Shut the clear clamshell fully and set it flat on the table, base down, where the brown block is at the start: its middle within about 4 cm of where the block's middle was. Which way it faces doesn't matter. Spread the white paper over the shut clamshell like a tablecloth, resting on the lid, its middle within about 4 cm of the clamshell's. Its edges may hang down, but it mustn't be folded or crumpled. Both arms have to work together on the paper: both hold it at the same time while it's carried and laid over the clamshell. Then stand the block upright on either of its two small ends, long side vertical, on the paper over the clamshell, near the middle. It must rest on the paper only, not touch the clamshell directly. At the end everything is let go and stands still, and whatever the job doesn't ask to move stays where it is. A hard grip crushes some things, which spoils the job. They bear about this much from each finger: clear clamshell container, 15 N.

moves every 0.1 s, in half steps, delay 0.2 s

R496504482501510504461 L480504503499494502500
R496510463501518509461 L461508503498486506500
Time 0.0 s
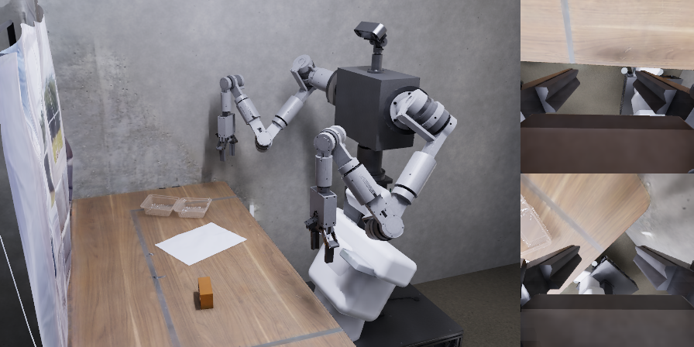C520 R462691813501600501543499590075e505660790 L545692585502600498466502594075e590660573

R494520434501530515471 L427512508497474509500e483484494
R490524416501542520491e593500425 L402516512497464514500e472482501
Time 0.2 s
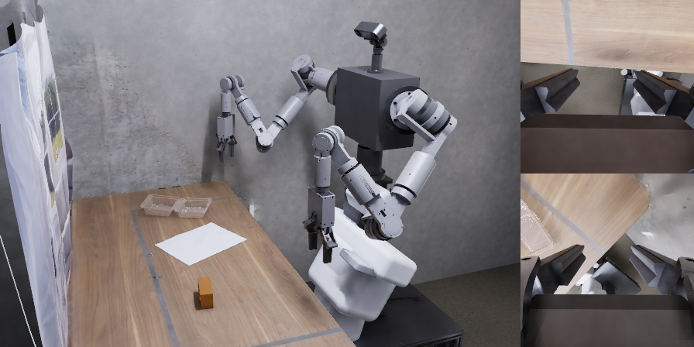C520 R461692811498600502548499588055e507660787 L543693585500600497463503593075e589660573

R490526403501544522505 L388518511496460518500
R488528402502546524500 L380522514494458517500
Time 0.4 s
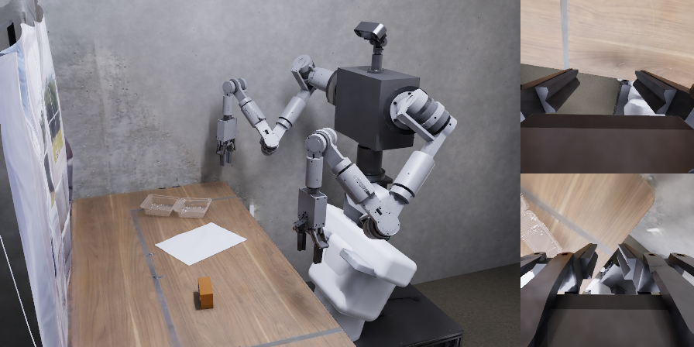C520 R460694804492600504561502579031e515660781 L533694586496600496452502588075e587659574

R491530401504546525500e598520476 L377522517494458517500
R490528403504548525500e567538515 L377520517496456518500
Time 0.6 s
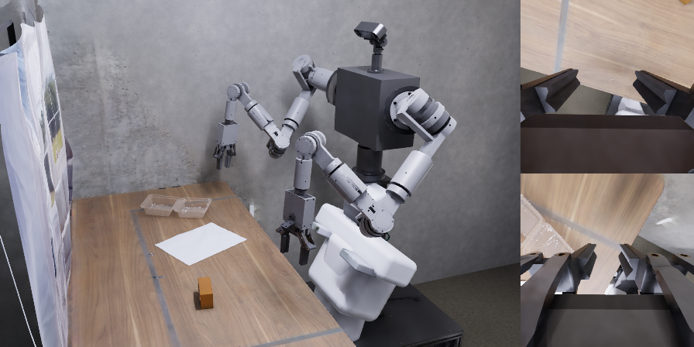C520 R457696794483598506574509566034e525660774 L521696587491599493439500579075e583658577

R490530409504548525500 L378520515496456518500
R488526411504548525500 L378522514494456517500
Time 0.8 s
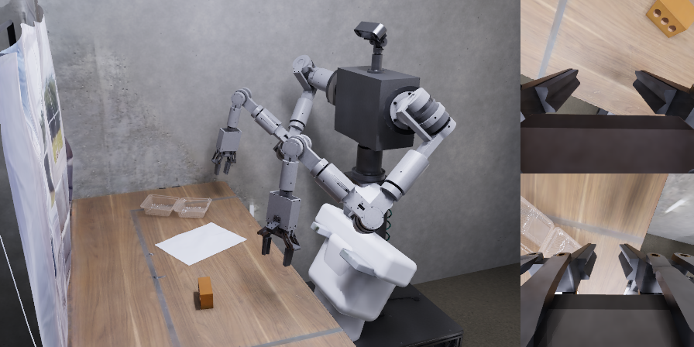C520 R456699783475596512585516551034e535662771 L508699589485598489427497568075e577657582

R489528407505548523500e503506503 L375522517493456519500
R487526406505548523500e486492493 L377520517494458517500
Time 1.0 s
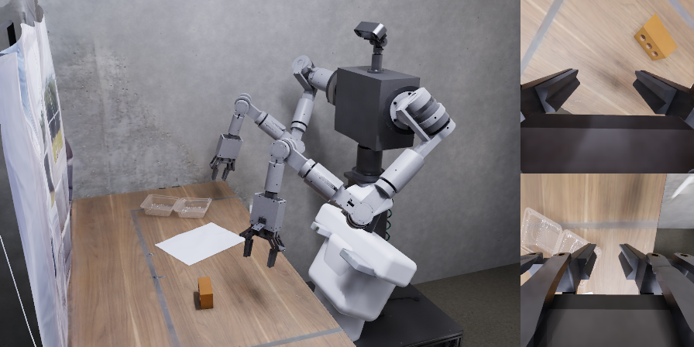C520 R454701773469593518591524533034e538664773 L494701591481597484417493555075e571656588

R487524412505544523500 L388518515496462516500
R488522415503540522500 L395516515496466516500
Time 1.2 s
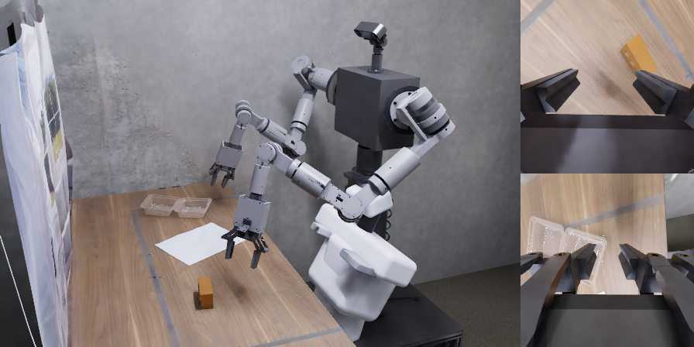C520 R453705763465590526594532516034e539664773 L481704592478595478410488541075e565654595

R494516434503530516500e463466474 L424514511497474509500
R494508453503520510500e459472483 L448506509498484506500
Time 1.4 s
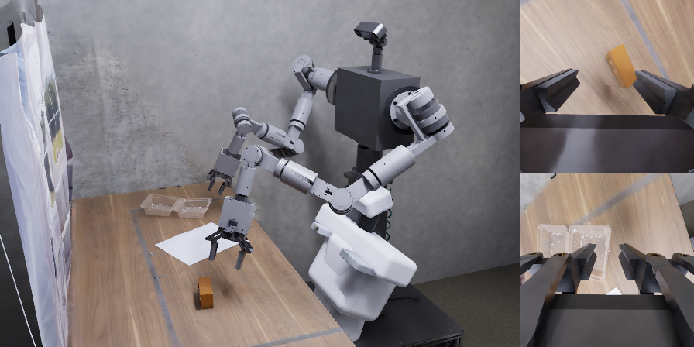C520 R451708755462586533592540500034e536661770 L469706594475593474406483529075e559651602

R497502480501510504500 L475504504501492504500
R501498492 L496502501
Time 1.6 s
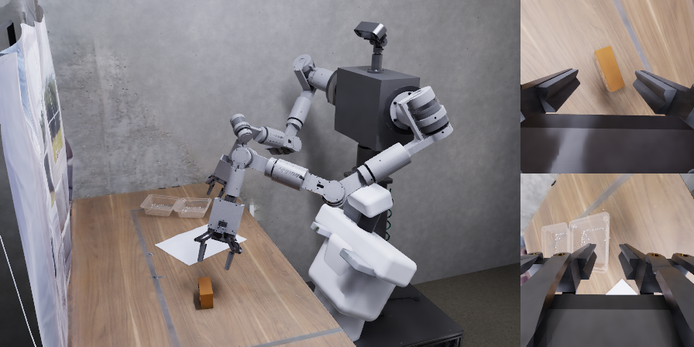C520 R450710748461584538589545491034e533658767 L462707595474592470404480521075e555647607

R503500497 L505502498
R504500499 L504502499
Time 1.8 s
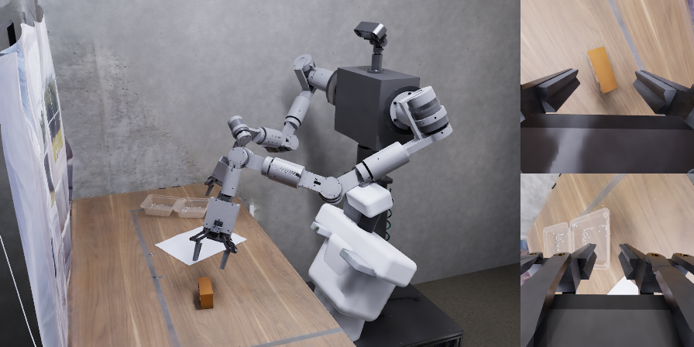C520 R450709746461583539588547489034e531656766 L459707596473592470404479520075e553646608

R504502499 L503504499
R503502497 L503504497
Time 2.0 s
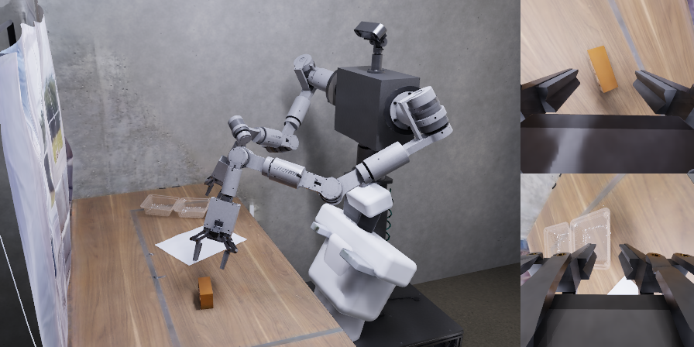C520 R449709746461583539588547489034e531656766 L459706596473591470404478520075e553646608

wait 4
R497514509501498498500 L501506498504492499500
R491528520500496500500 L501512498510486502500
R486542527 L499522496520476503500
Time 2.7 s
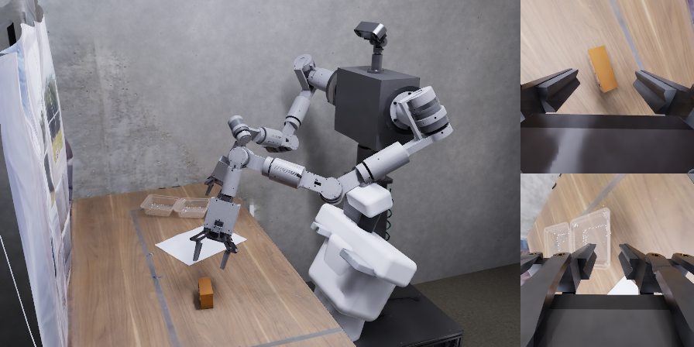C520 R449710747461583539588546489034e531657767 L460707596474592470404478518075e553646608

R482552532500498500500e474536548 L499530491526466503500
R482548527e465530549 L498536489526468503500
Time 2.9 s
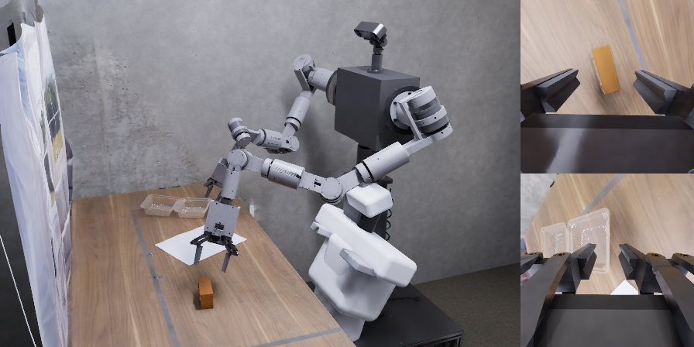C520 R448713749460583539588546490034e531659769 L460709595475593473403477510075e553646608

R480544527 L493544489526470503500
R482536519 L491554488514482503500
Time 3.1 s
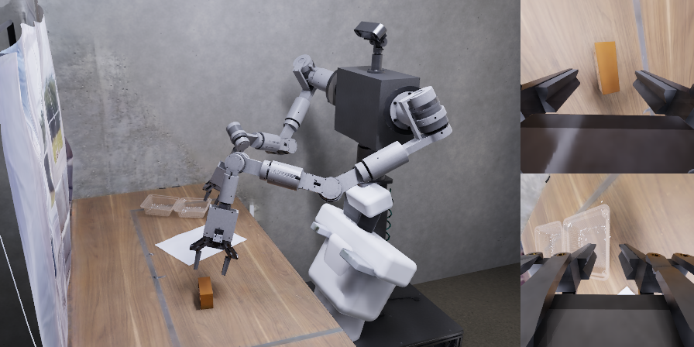C520 R446718752460583538588547491034e529662773 L460713594477595480403476495075e553645607

R486532514 L488556491504496501500
R490518509e477508522 L489550494
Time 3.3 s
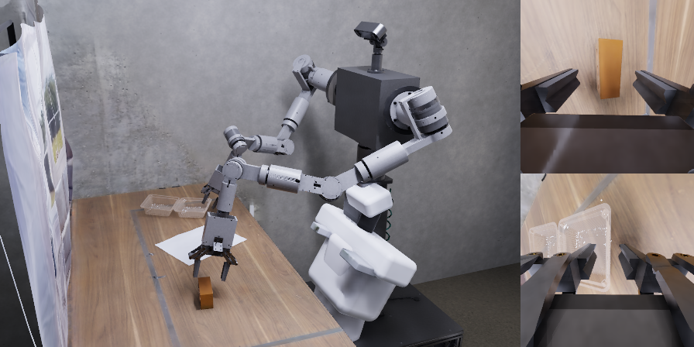C520 R444723754460583538588547491034e527664776 L459718593478596485404475484075e553645606

R497506503e476506519 L491540495
L494520498
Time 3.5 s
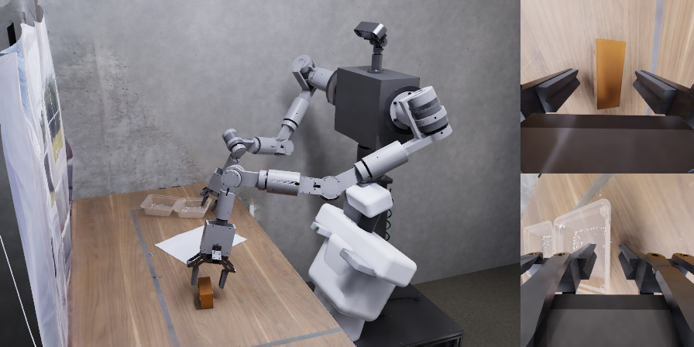C520 R443725755460583538588547491034e526665778 L458724591478596486405475482075e552644607

L496504501
hold
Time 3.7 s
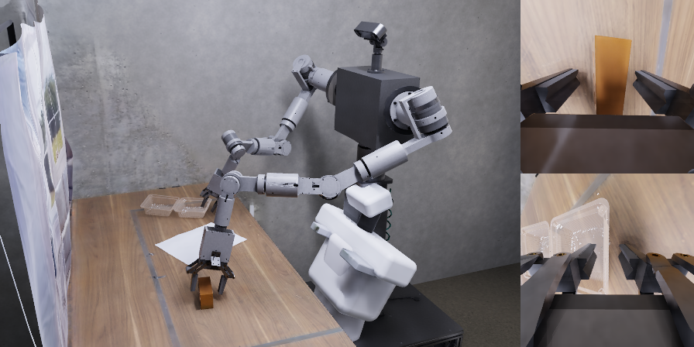C520 R443726756460583538588546491034e524666780 L457728590478596486405475482075e552644607

hold
hold
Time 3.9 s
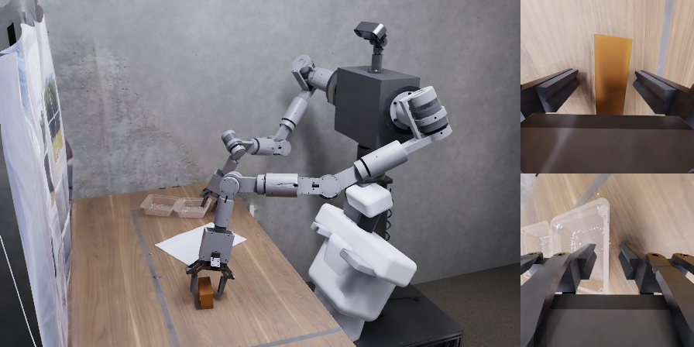C520 R443726756460583538588546491034e524666780 L457728591478596486405475482075e552644608

R500500500500500500473 L500498500500500500460
R500500500500500500473 L500500500500500500460
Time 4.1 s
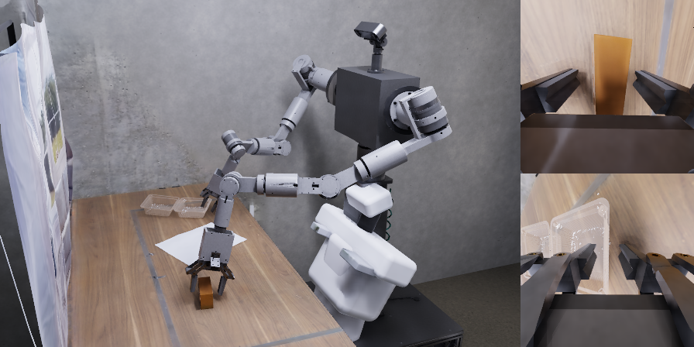C520 R443726756460583538588546491034e524666780 L457728591478596486405475482075e552644608

R500500500500500500482 L500500500500500500464
L500500500500500500484
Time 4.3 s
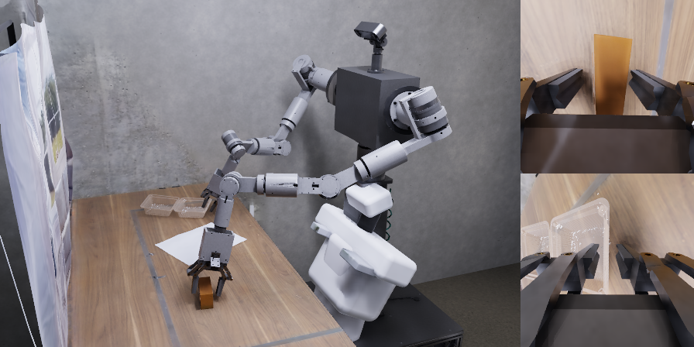C520 R443726756460583538588546491016e524666780 L457728591478596486405475482056e552644608

L500498500500500500494
L500500500500500500495
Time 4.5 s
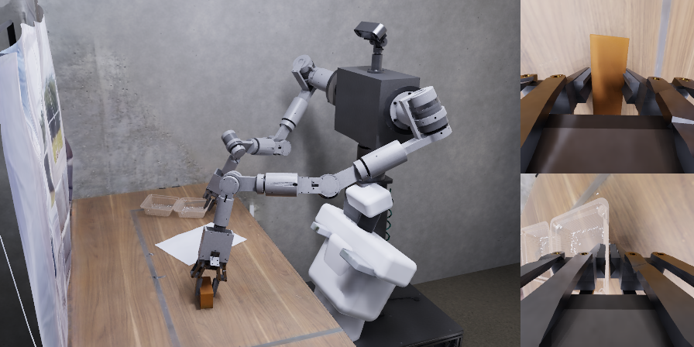C520 R443726756460583538588546491005e524666780 L456727591477596486405475482036e551643608

L500500500500500500495
L500500500500500500495
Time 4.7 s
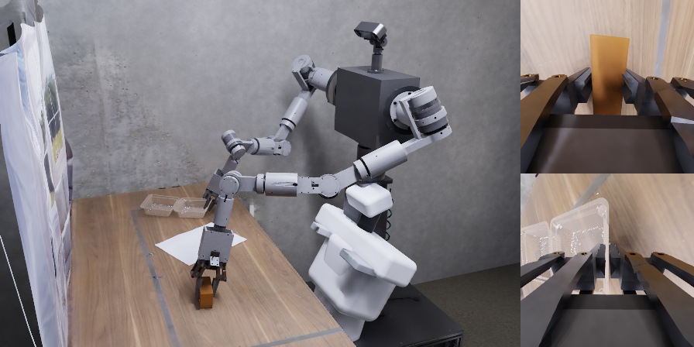C520 R443726756460583538588546491006e524666780 L456727591477596486405475482035e551643608

L500500500500500500505
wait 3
R500480500 L500482500
R500462500 L500462500
R499436497 L522448480501510498500
R501418496500498500500e474486497 L544442461499518497500
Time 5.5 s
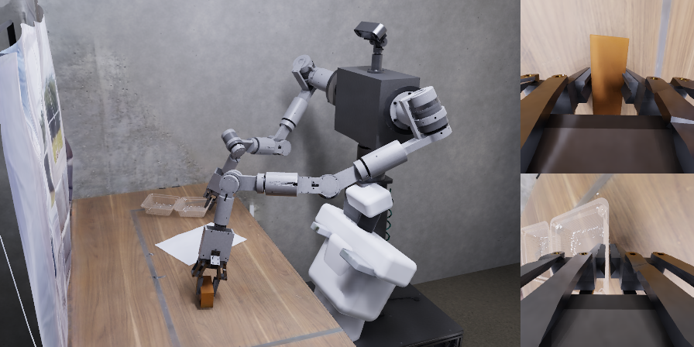C520 R444724756461583539589546491006e523665780 L457726591478597486405476482035e552643607

R508428465500482500500e480490497 L568468440497528497500
R513438435500466500500 L591496424498538493500
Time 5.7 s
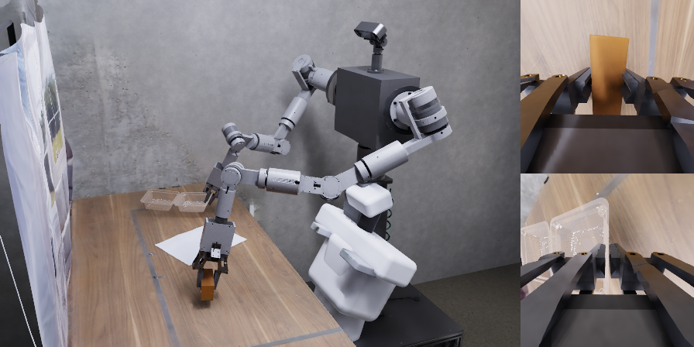C520 R444717756461584538589546492006e522664779 L459719590477597487404476488035e554645603

R521468412498454499500 L600508417498538493500
R525492401497448501500 L596506417498538493500
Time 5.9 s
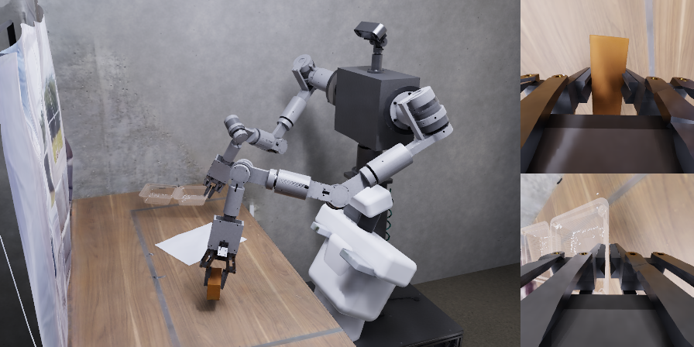C520 R444709752457583535589546500006e520663779 L467716583477597489403477501035e560649596

R528502399500446500500 L597506418498540493500
R526500403500446500500e500510513 L597502418498540493500
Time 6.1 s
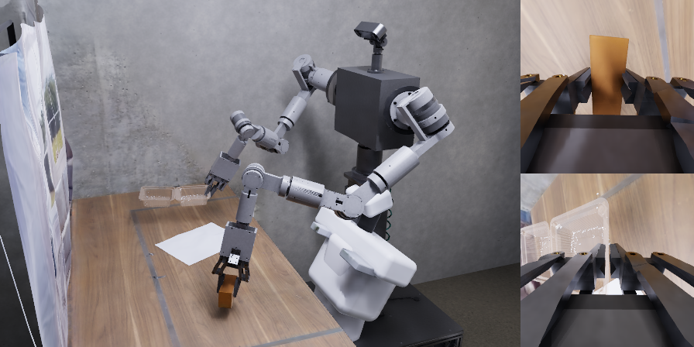C520 R446706741452583526587546516006e522663777 L477717574479597492403480516035e568652587

R524500409500446500500e489510519 L595504419498538493500
R524502411500444500500 L594504421498538493500
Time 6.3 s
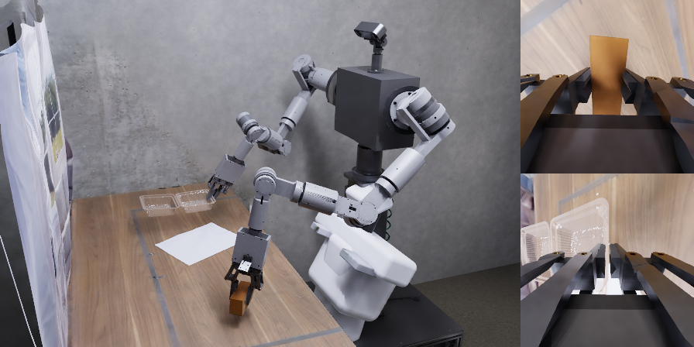C520 R449706730447584516582545534006e524665778 L488717566480598494407483531034e575654579

R523500413498446499500 L594504421498538493500
R523500413498446499500 L596502417498540495500
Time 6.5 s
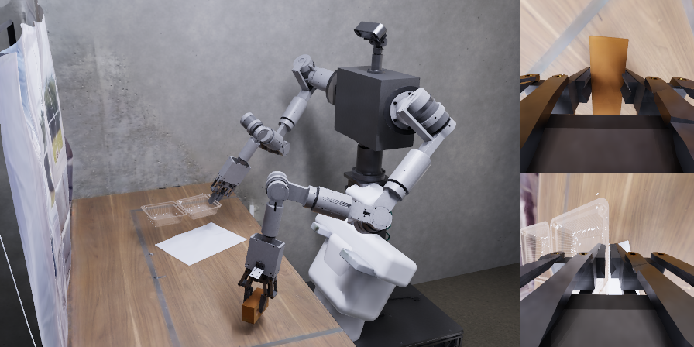C520 R452706720445584505573545551006e523666779 L497717557482598497412486546034e583654572

R523500413500446500500 L592504422498536495500
R522500414499446502500e469496514 L588508426498534493500
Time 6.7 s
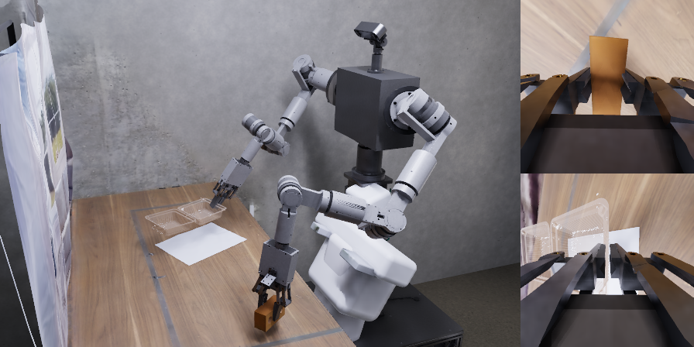C520 R455706711446584493561545565006e523666780 L508718549484599499420488559034e591653565

R523500413498446499500e464492512 L558526451498522495500
R520500414500446500500 L531544473499508497500
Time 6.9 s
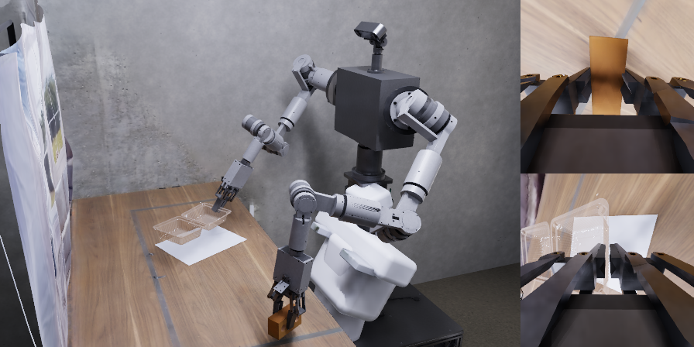C520 R457707701448584482547545576006e521666782 L517718541486599500430490570034e598651560

R524498411498446499500 L513546492
R526498410498446499500 L505540498
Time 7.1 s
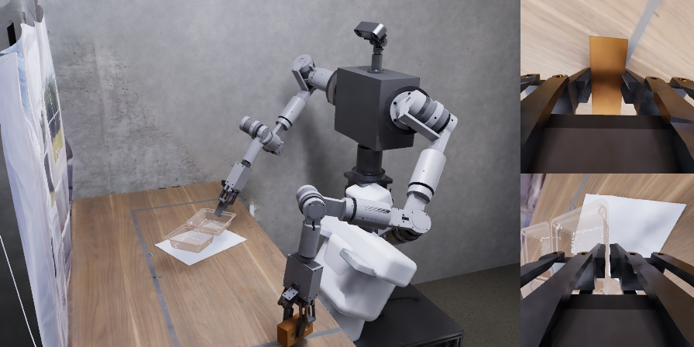C520 R460707692453584472530545584006e518666783 L522721536487599499434492574034e603651557

R526498405498446499500 L500522500
R524496403498446499500 L498504499
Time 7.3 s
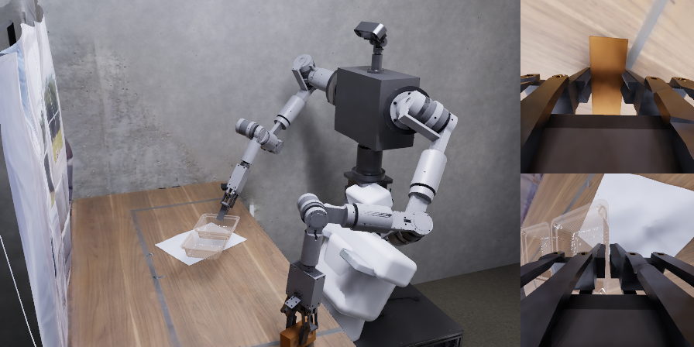C520 R463707682460584463511545589006e515664782 L523726535488599500434492575034e604652558

R525496407500452500500
R524496411500456500500
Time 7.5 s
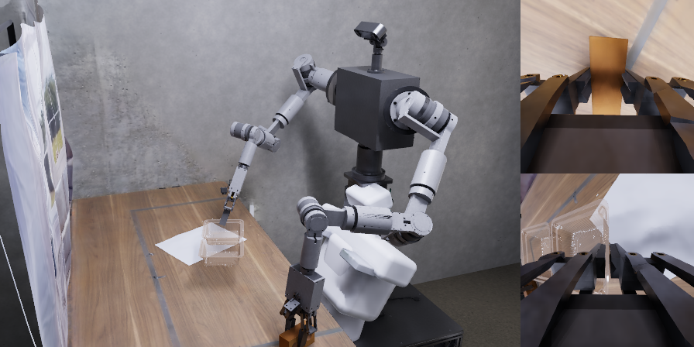C520 R466707672469584455492545589006e512660780 L523727536487599500435491575034e604652558

R521494431498468499500
R512494453498480499500
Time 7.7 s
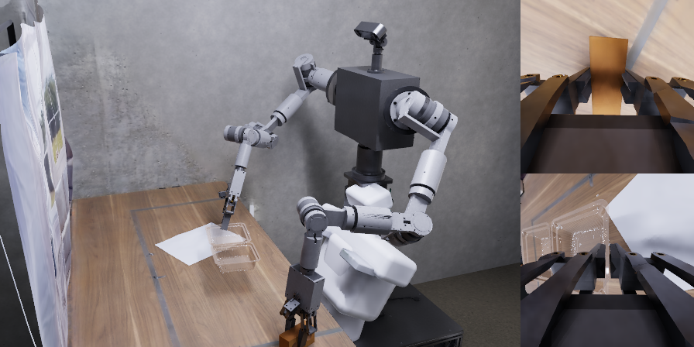C520 R468708663477584451476544587006e510655776 L523727535487599500435491575034e604652558

R506498477500490500500
R501498492
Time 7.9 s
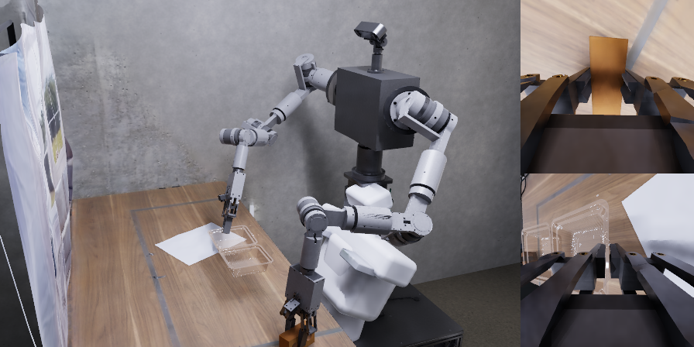C520 R469707657482584449467544583006e509651772 L523727535487599500435491575034e604652558

hold
hold
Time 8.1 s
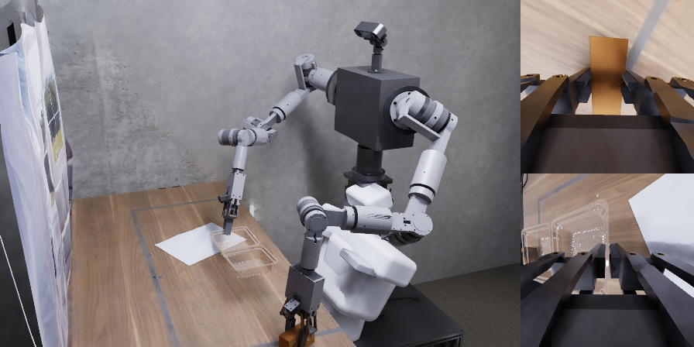C520 R470707655484584448465544583006e508649771 L523727535487599500435491575034e604652558

hold
L500500500500500500526
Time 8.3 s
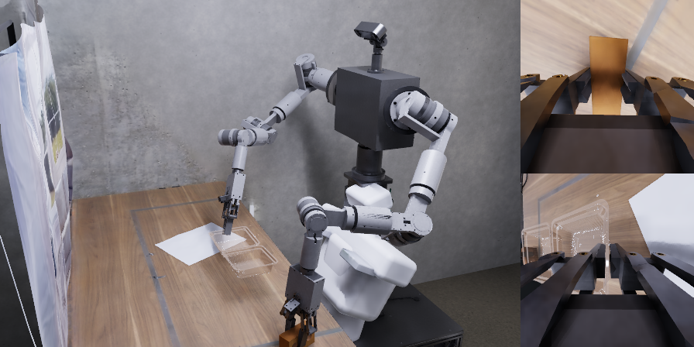C520 R470707655484584448465544583006e508649770 L523727535487599500435491575034e604652558

L500500500500500500526
L500500500500500500520
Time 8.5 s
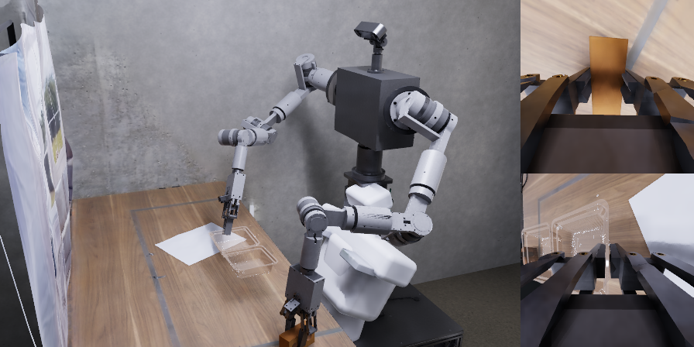C520 R470707655484584448465544583006e508649770 L523727535487599500435491575037e604652558

L499500502500500500505
hold
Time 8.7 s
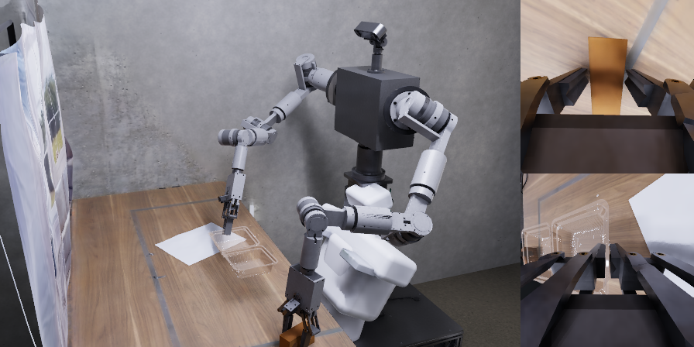C520 R470707655484584448465544583006e508649770 L523727535487599500434491575057e604652558

hold
hold
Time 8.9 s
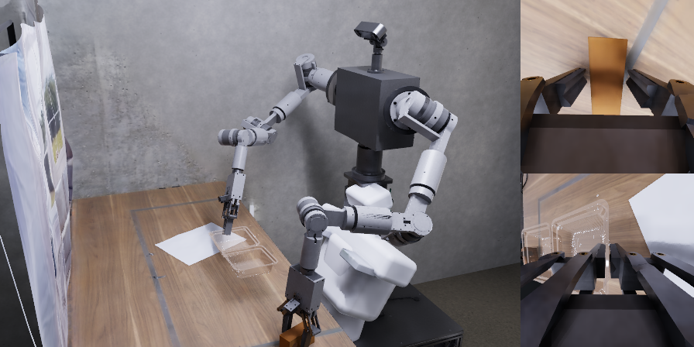C520 R470707655484584448465544583006e508649770 L523727535488599500435492575059e604652558

L500482500
L502462501
L503438499
L501422498
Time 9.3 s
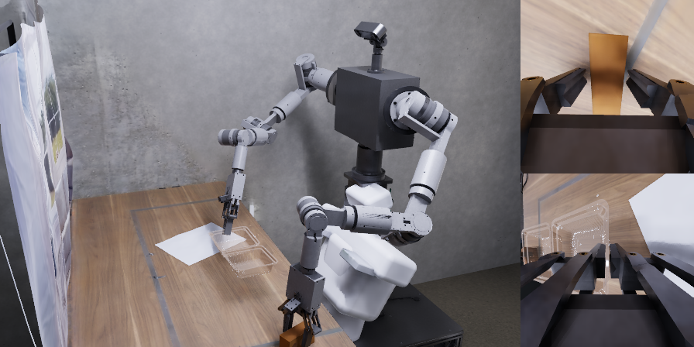C520 R470707655484584448465544583006e508649770 L524726536488599500435492575059e604652558

L498434499
L498452499
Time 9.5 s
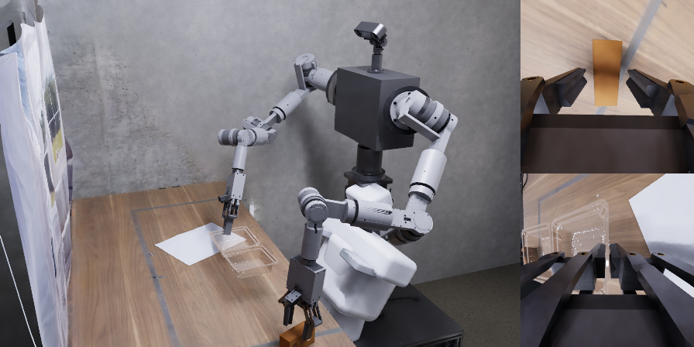C520 R470707655484584448465544583006e508649770 L524719536489599500435492575059e603650556

L500476500
L500492500
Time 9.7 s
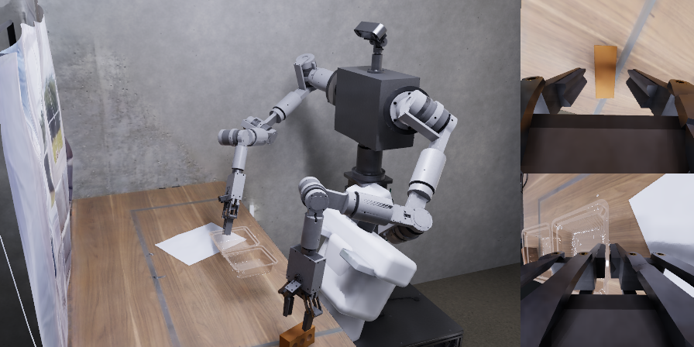C520 R470707655484584448465544583006e508649770 L524713536488599500435492575059e602648555

hold
hold
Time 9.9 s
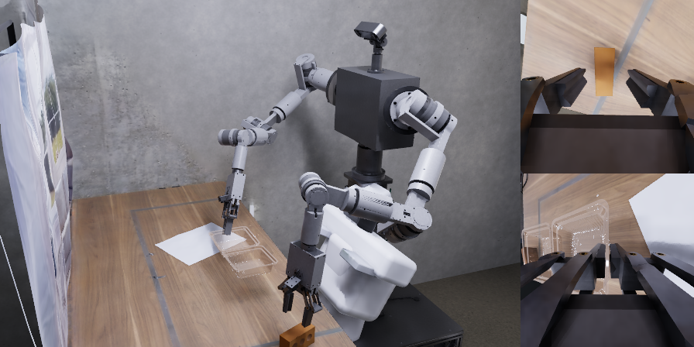C520 R470707655484584448465544583006e508649770 L523710536488599500435492575059e602647555

L494504511499508508460
R500500500498500499500 L491508520499516515460
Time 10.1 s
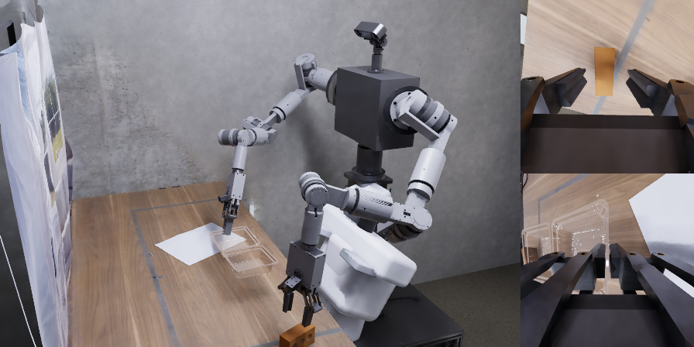C520 R470707655484584448465544583006e508649770 L523710536488599500435492575059e602647555

L488516534498524525461
R501502503499500497500 L482520544497532533481
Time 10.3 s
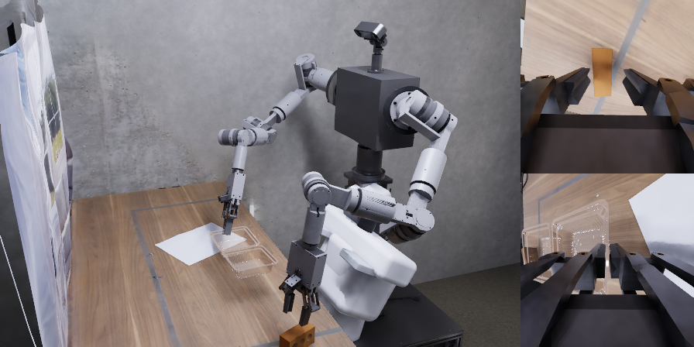C520 R470707655484584448465544582006e508649770 L523710537484599500438490578039e605648555

L482524551495538537500
R500500500496500499500 L481524553495540537500
